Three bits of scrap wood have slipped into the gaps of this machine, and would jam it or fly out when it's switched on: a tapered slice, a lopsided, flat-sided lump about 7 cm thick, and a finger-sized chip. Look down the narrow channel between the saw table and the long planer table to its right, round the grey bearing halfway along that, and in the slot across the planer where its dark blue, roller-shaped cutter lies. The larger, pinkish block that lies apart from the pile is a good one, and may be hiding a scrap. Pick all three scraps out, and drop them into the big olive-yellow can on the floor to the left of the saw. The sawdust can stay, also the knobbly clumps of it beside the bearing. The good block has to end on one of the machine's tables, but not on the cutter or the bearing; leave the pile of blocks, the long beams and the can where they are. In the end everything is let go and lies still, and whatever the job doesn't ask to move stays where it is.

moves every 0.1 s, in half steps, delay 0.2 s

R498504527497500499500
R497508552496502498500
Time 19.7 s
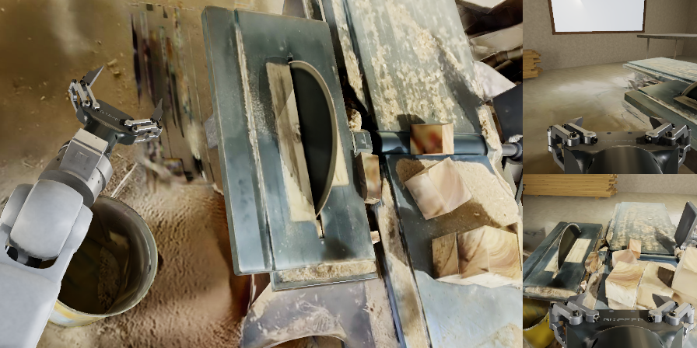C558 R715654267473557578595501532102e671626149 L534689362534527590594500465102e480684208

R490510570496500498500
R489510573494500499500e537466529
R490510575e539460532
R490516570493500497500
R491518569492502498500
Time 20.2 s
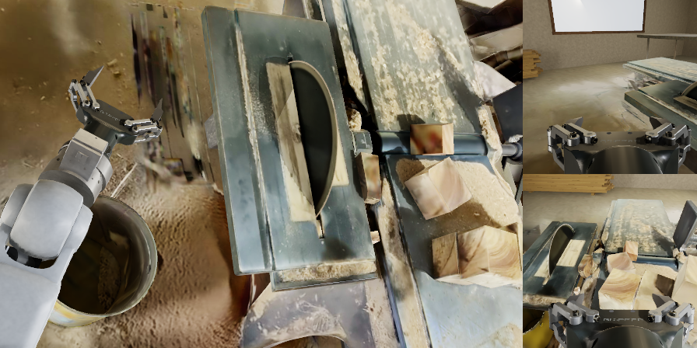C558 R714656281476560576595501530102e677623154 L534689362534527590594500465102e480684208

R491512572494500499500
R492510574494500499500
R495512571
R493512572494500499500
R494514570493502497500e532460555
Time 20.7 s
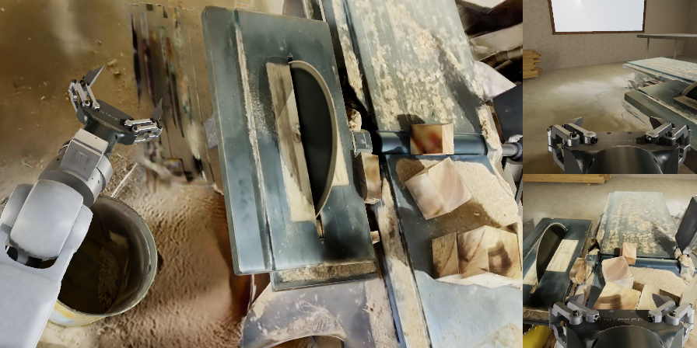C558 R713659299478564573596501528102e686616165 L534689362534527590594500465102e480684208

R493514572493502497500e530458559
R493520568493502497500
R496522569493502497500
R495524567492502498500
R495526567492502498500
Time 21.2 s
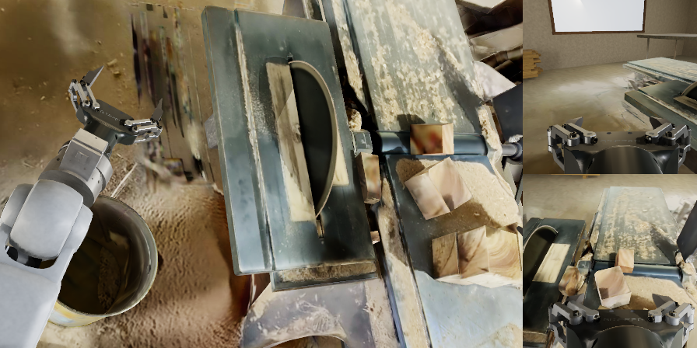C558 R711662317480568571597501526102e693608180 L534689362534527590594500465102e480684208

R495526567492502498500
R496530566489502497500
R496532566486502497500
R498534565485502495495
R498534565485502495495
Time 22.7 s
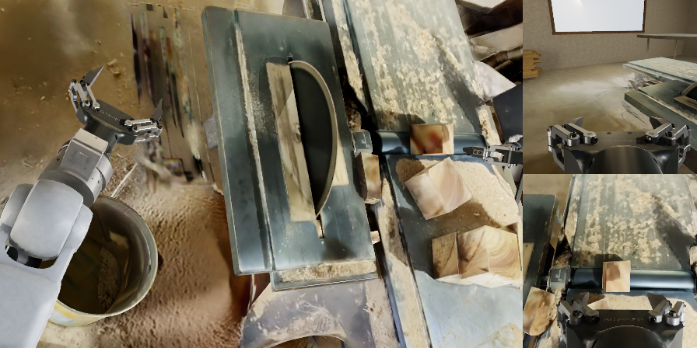C558 R708683360489587548598501520089e691592241 L534689362534527590594500465102e480684208

R505514516e476484541
R504512514495500496500
R505508511
R500508512496500498500
R499510510494500499500e481494531
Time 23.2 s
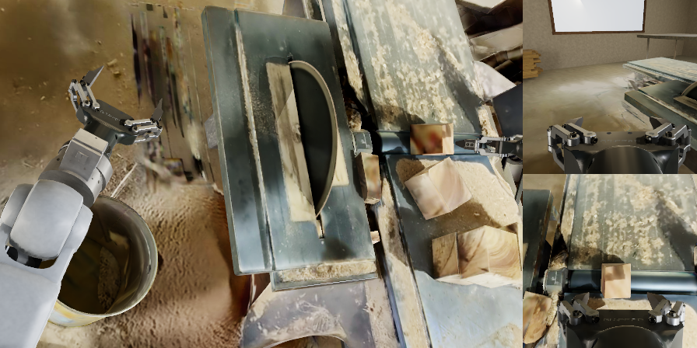C558 R708687364490589544598501519089e685590251 L534689362534527590594500465102e480684208

R497510511e478492533
R504508510
R506502506
hold
hold
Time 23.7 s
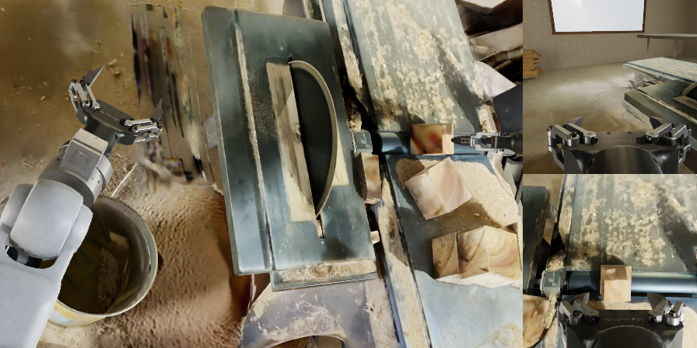C558 R708689366491590542598501519089e682590257 L534689362534527590594500465102e480684208

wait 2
R495522510
R492542521
R491558527
R495558529
R498558527e460552549
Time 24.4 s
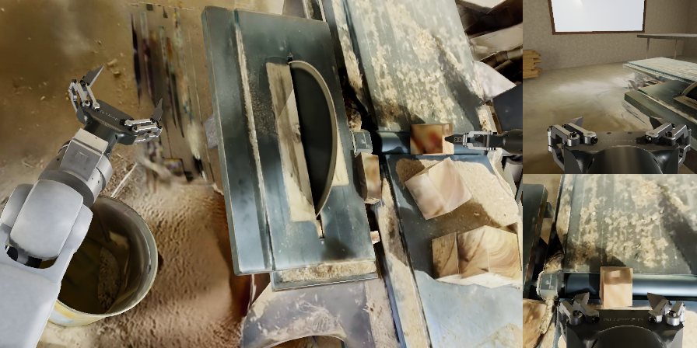C558 R707694369491590542598501519089e679595261 L534689362534527590594500465102e480684208

R497556525e457556548
R504548518
R505540516
R506520510499500498460
R505506504499500498460
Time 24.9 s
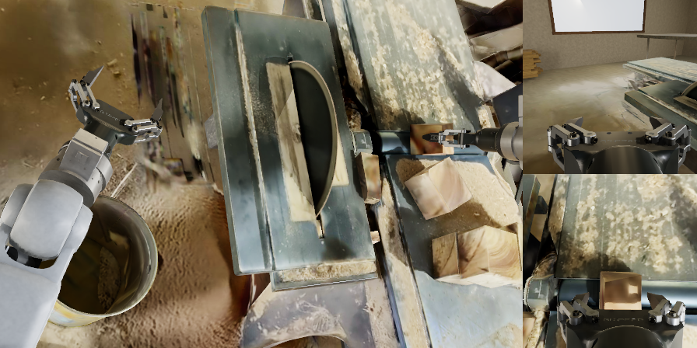C558 R705707375490591541598502519089e671607271 L534689362534527590594500465102e480684208

R506496501499502498460
R503500498500502500460
R503500498500500500460
R503500498500500500460
R503476501
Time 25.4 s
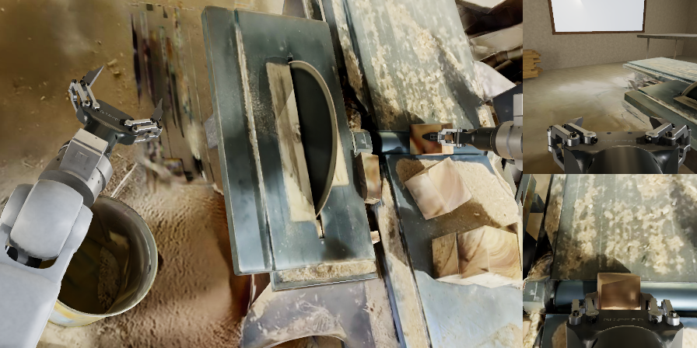C558 R705709376491591541598501519061e668610273 L534689362534527590594500465102e480684208

R503454501
R505430504
R506418506
R503420508
R501424506
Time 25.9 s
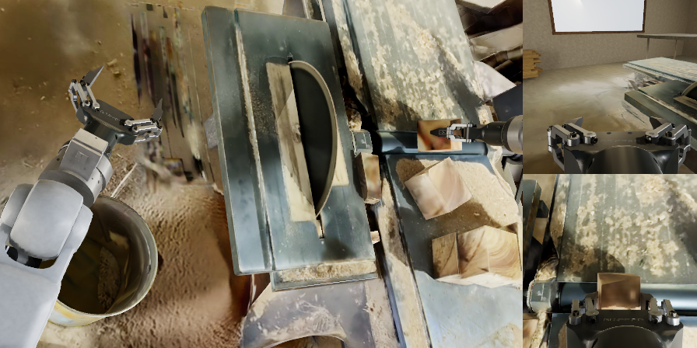C558 R705701376491591540598502519061e670604272 L534689362534527590594500465102e480684208

R502454503
R502480503
hold
hold
R502498499
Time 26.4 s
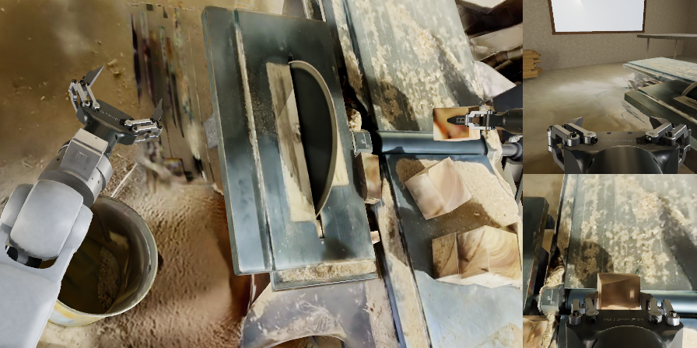C558 R705690377491591541598502519061e671596270 L534689362534527590594500465102e480684208

R502498499
R503496501
R506494501
R506494501
R503496501
R503496501
R503496501
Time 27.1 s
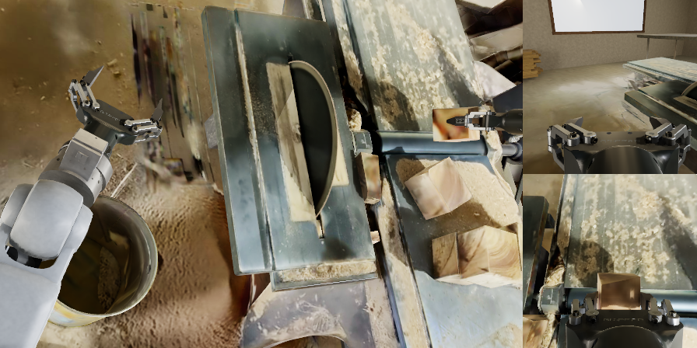C558 R705690377491591541598501519061e672596270 L534689362534527590594500465102e480684208

R503496501
R503496501
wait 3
R476492491
R452484483503498501490
R423478479503494505490
R415480477500492504490
R417482476500494504490e509442469
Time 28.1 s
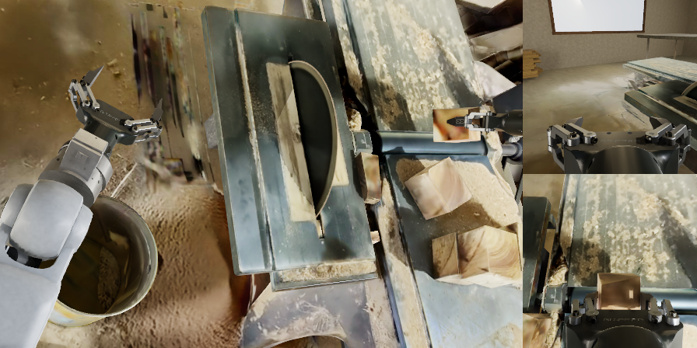C558 R701687375492590542598500519061e675590265 L534689362534527590594500465102e480684208

R418480478502494503490e504442472
R426482473501494502490
R425482474501494502490
R425482474502496503490
R419482475502494503490e491450482
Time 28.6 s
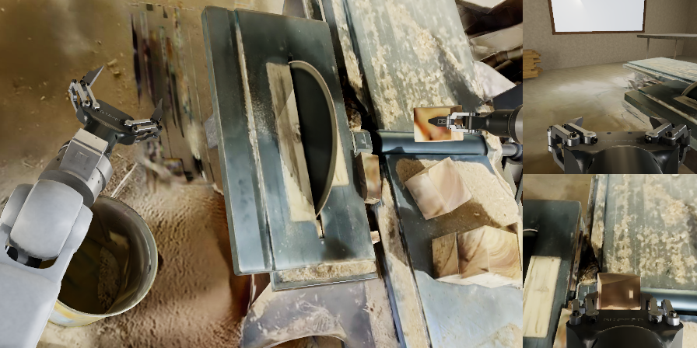C558 R684682369489590543597501523061e678577257 L534689362534527590594500465102e480684208

R420484474502494503490e484446489
R426486473502494499490
R426486473
R424486472501494502490
R423486475502494503490e480460494
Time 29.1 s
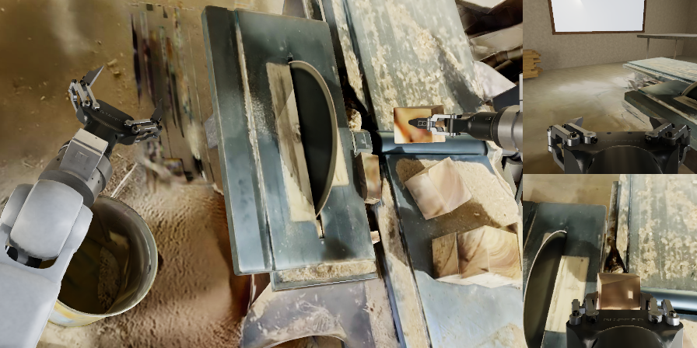C558 R667678364486589544597502526061e677567252 L534689362534527590594500465102e480684208

R424486477502494503490e475456497
R428490472500494500490
R426490473501494502490
R422492473501494502490
R421490476504494502490e477468500
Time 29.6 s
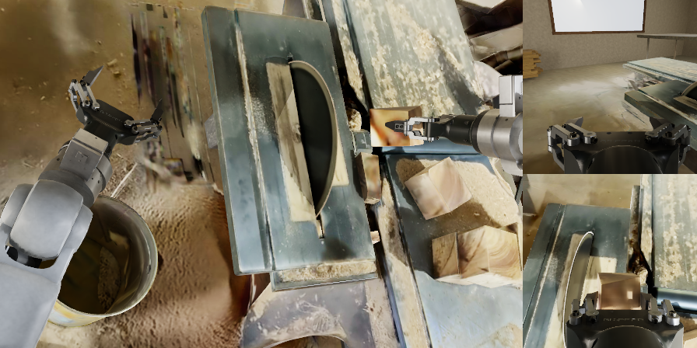C558 R649675358483588545595503530061e674559250 L534689362534527590594500465102e480684208

R420492474504494502490e473468503
R425496471503492501490
R425500471502492503490
R424498472502492503490
R425500474504490502490
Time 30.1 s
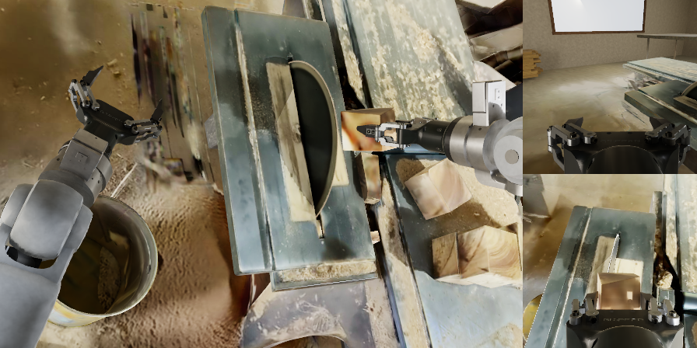C558 R632673352480586547594504534061e671554249 L534689362534527590594500465102e480684208

R422502473505490504490
R424506472505490504490
R423508470504490502490
R423514470502490503490
R423516470502490503490
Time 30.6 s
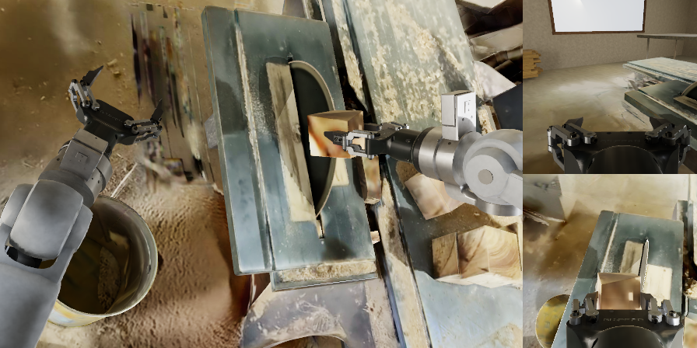C558 R614673346474583549591504541061e669553250 L534689362534527590594500465102e480684208

R425522471502492503490
R425526471502490503490
R429532469502490503490e496526531
R433536471505490504490e496530535
R431542472505490504490
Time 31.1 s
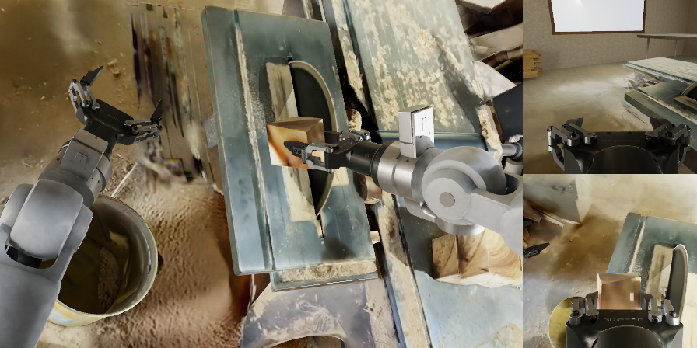C558 R597677341469581550588505548061e666555255 L534689362534527590594500465102e480684208

R434546470502490503490
R437548471502490503490
R442550475504490502490
R444554474502492503490
R444556474502492503490e482552547
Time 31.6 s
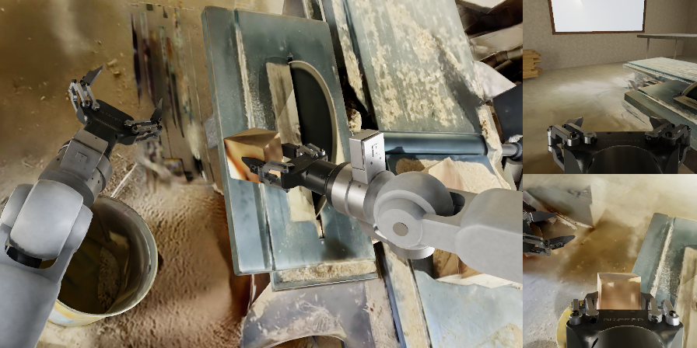C558 R582687336462577551584505555061e663562265 L534689362534527590594500465102e480684208

R447558476501494502490e481556545
R449558478501494502490
R448558481501494502490
R451562481
R453564482501496502490e482572535
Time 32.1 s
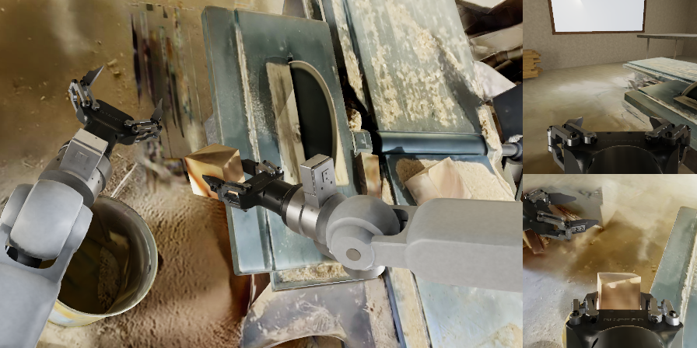C558 R570700331459576551580504559061e657574276 L534689362534527590594500465102e480684208

R455564481502494503490e487580529
R458566481
R459564483501496502490
R457564484502494503490e481578519
R462566484e485582514
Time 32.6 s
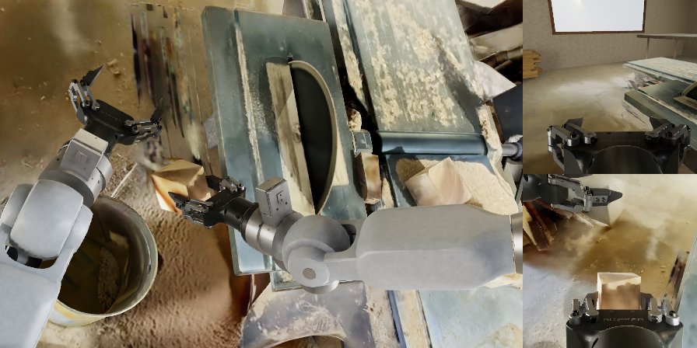C558 R560715327456574551578504562061e651591284 L534689362534527590594500465102e480684208

R464568484501498502490
R460566485
R463570483501496502490
R466568483501494502490e476570503
R479542489e488546500
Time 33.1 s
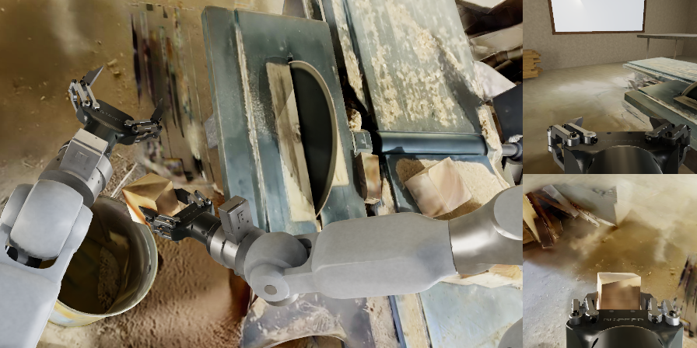C558 R551731324453572551576504565061e645607288 L534689362534527590594500465102e480684208

R480536491
R477536493
R476540489501498502490
R485528491
R489522493
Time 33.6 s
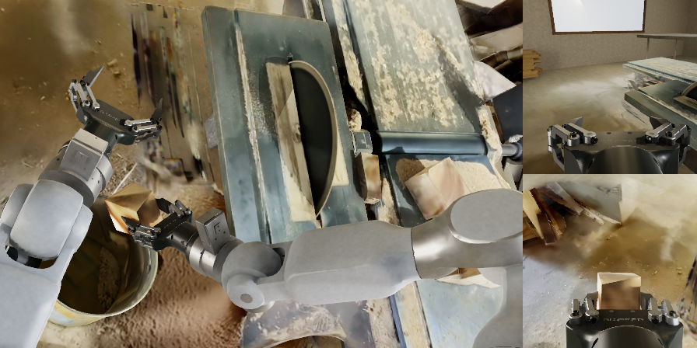C558 R546742323452572550575504567061e640618289 L534689362534527590594500465102e480684208

R487520494501498502490
R487520494
R489516493
R489512493
R489512493
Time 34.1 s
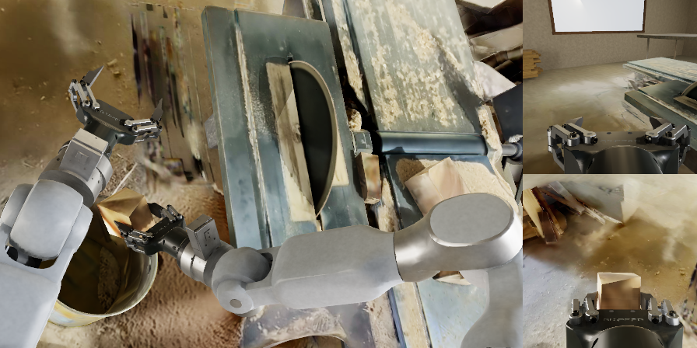C558 R544748322451571550574503567061e637623289 L534689362534527590594500465102e480684208

R490514492
R489512493
R491508494
R494504494
R497502495
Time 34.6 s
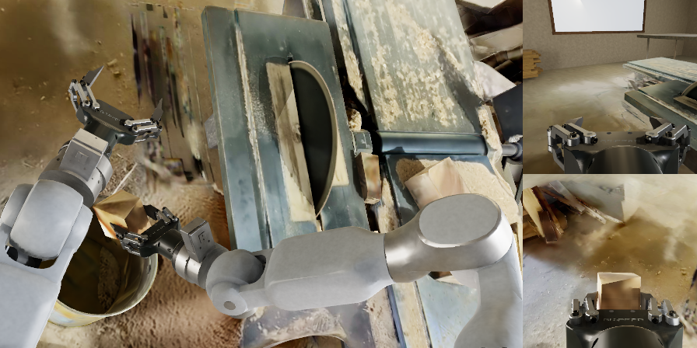C558 R543750322451571550574503567061e635625289 L534689362534527590594500465102e480684208

R494500494
R494500494
R494500494
R494500494
R494500494
R495500496
R496500498
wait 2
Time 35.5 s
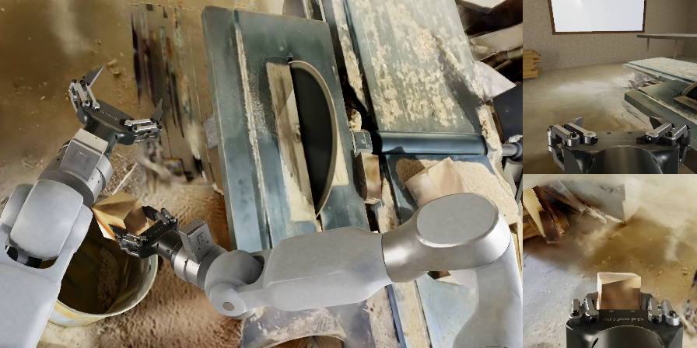C558 R542750321451571550574504568061e634625289 L534689362534527590594500465102e480684208

hold
hold
R500500500500498500530
R500500500500498500530
R503500501500500500526
R504502502500500500510
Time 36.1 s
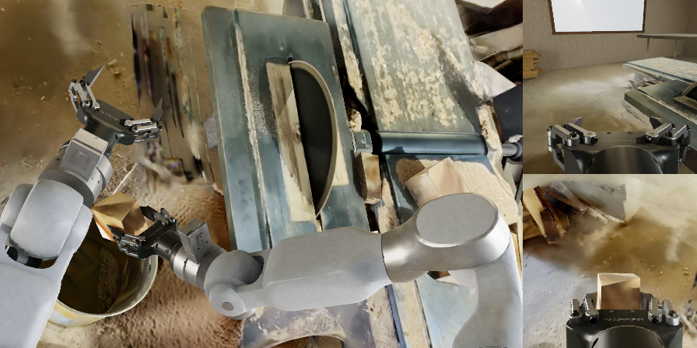C558 R542750321450571550573504568072e634626289 L534689362534527590594500465102e480684208

R504502502
R504502502
R506502501
R506502501
R518474503499502498500
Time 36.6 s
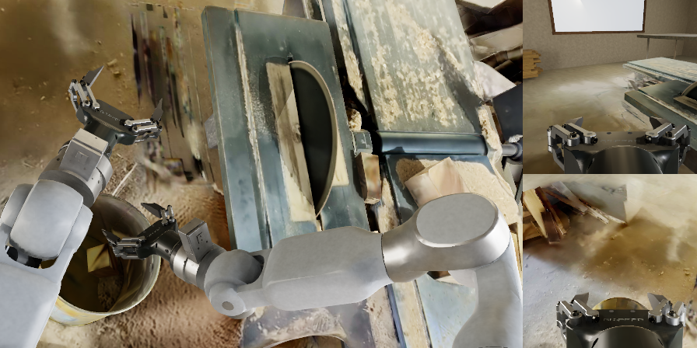C558 R541750321450571550573505568090e635625289 L534689362534527590594500465102e480684208

R529444505498504497500
R545414512497506495500
R550400512497508495500
R555394513496508493500e568412481
R555396508494508494500e572416472
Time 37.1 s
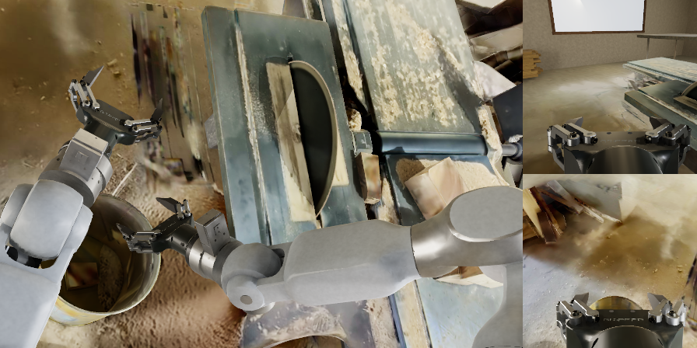C558 R548739322453573550576504565090e641614289 L534689362534527590594500465102e480684208

R560396512495510496500
R562398513495510496500
R566402515496510493500
R569404516496508493500
R574410517494510494500e561428436
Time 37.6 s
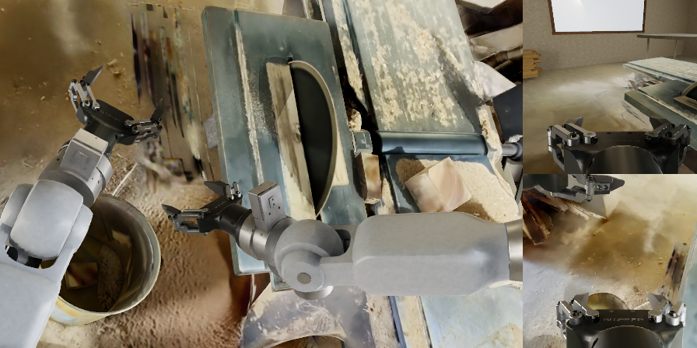C558 R563714325461578549581503558090e657593281 L534689362534527590594500465102e480684208

R583414519494512494500e560436430
R575430519493514493494
R568444519494514490494
R564458516494514490491
R566464515493514493494
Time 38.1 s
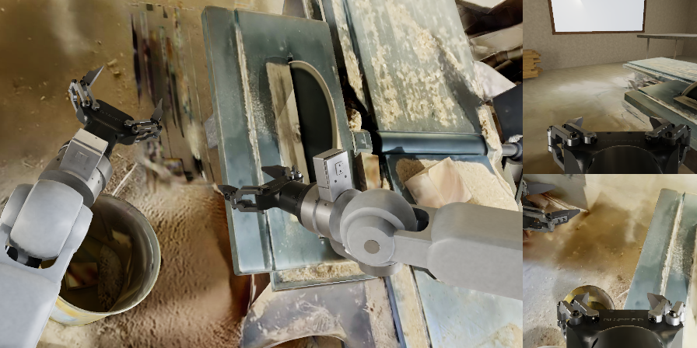C558 R582695329472584547587502550087e668576268 L534689362534527590594500465102e480684208

R567474517493514493492
R571480519495514492495
R574488517494514490493
R577494518492514491495
R577496518492514491492
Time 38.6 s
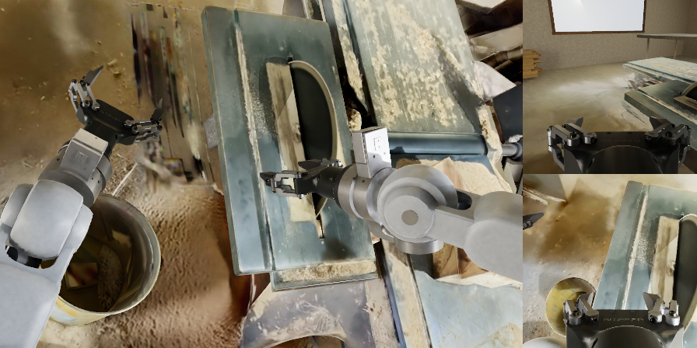C558 R597688332483588544592498540076e672569260 L534689362534527590594500465102e480684208

R577498518492514491494
R574498517492516491492
R577498518492516491494
R576498516492516491492e483470499
R578498515492516491495e476464503
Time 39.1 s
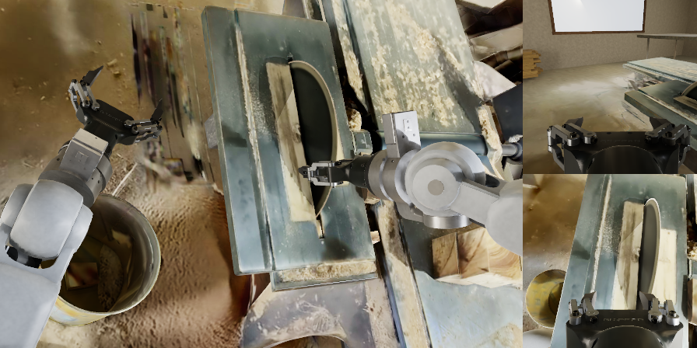C558 R615687335495593538596494529066e673566257 L534689362534527590594500465102e480684208

R576498516494512490500
R578500515495510492500
R576502512493510493500
R578500512493512493500e479474504
R576502512495514492500e467470511
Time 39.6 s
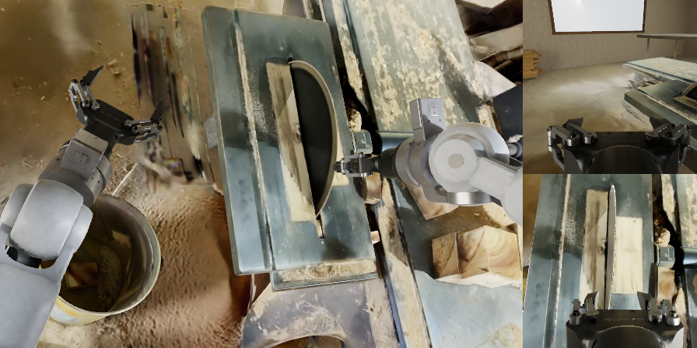C558 R633688338505595531598489519060e670561257 L534689362534527590594500465102e480684208

R578502512494514490500
R573514511491514489500
R570522513491516489500e461496536
R544518506493510493500e458488531
R536520508
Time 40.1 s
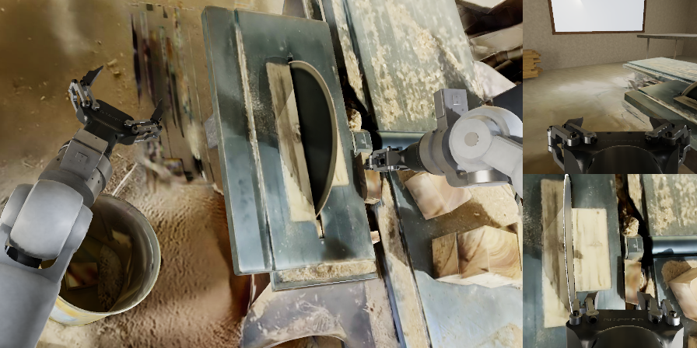C558 R650689341515596524598483508060e665559260 L534689362534527590594500465102e480684208

R531528509
R532532506e484508519
R523524502e476496518
R517518504
R511518503
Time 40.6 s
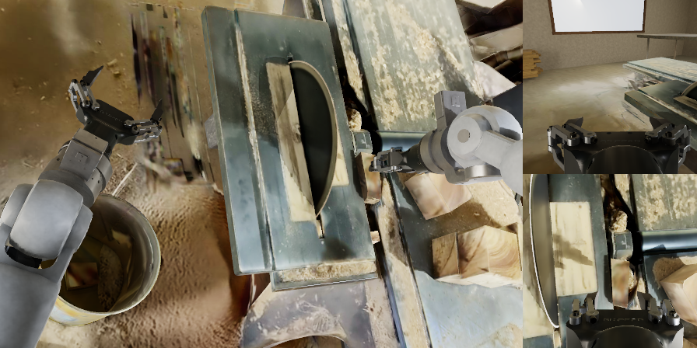C558 R657695343517596522598481506060e660559265 L534689362534527590594500465102e480684208

R510520501
R508516502e477498517
R507514500e473494517
R510512501
R510512501
